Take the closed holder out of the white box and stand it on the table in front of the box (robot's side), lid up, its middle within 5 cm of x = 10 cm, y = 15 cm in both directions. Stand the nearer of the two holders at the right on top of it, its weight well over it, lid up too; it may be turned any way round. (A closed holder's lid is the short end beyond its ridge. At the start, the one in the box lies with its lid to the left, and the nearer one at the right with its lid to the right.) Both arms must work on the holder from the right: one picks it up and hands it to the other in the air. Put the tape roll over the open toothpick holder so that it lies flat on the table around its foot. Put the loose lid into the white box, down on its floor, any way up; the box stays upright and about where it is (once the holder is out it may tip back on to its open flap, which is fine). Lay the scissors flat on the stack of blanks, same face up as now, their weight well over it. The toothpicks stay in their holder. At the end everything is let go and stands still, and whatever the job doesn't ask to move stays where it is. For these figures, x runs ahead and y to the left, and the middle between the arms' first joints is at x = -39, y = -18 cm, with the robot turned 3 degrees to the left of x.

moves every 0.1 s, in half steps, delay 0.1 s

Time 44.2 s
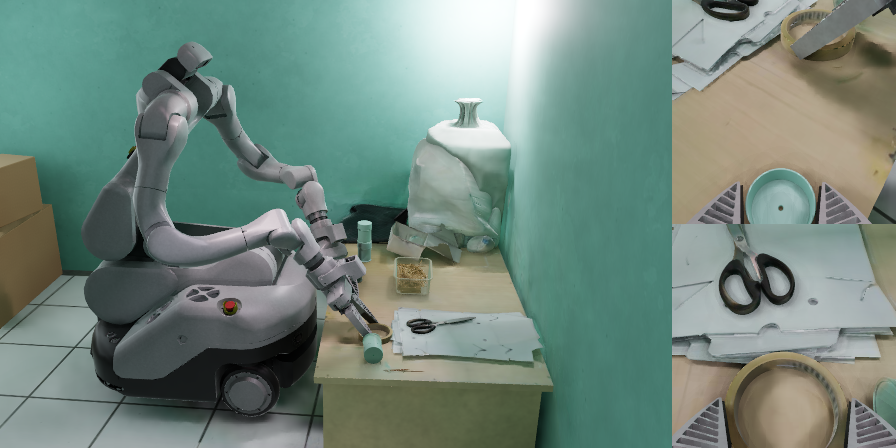C520 R525722639561579495491500400086e395655626 L508722688534575444415499448052e435639803

R503486500 L500488503
R501476498 L499478504
R503460500 L499464502
R502450501 L497454500
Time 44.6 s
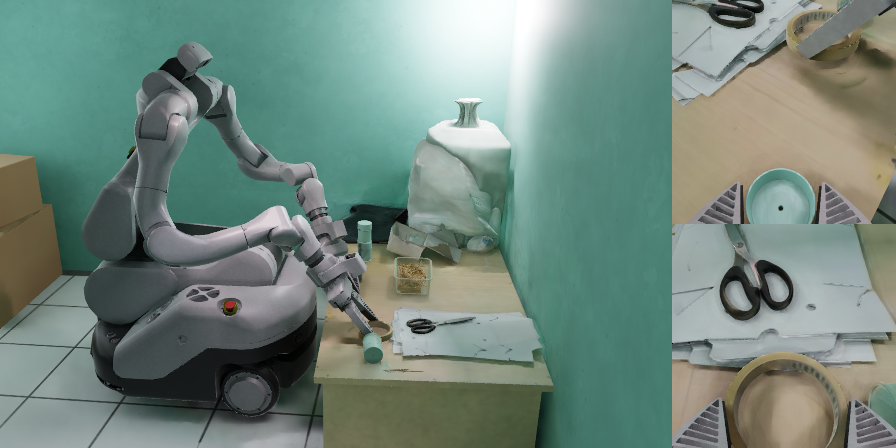C520 R525719638561579495491500400086e396655626 L508718689535575444415500447052e435639803

R503444503 L498448499
R505444504 L497446497
R505464504 L497468497
R503486503 L496490499e509492502
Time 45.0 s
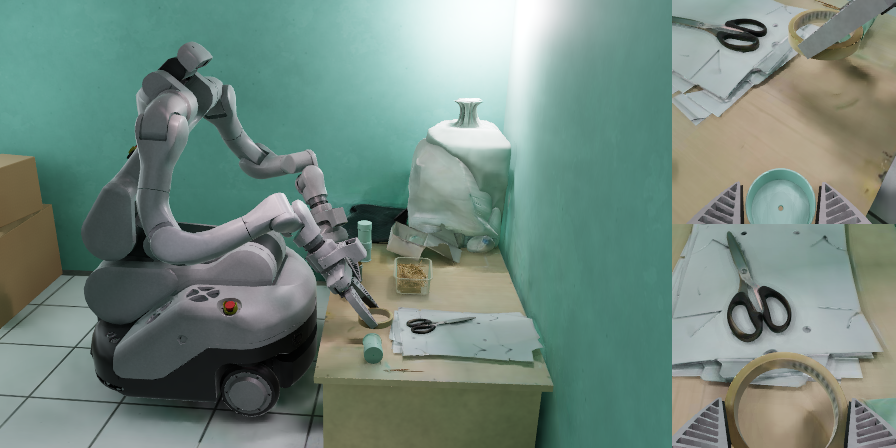C520 R525709638561579495491500400086e399656628 L508709689535575444415500447052e436638804

L496498499e507492504
hold
L500496497
L497498497
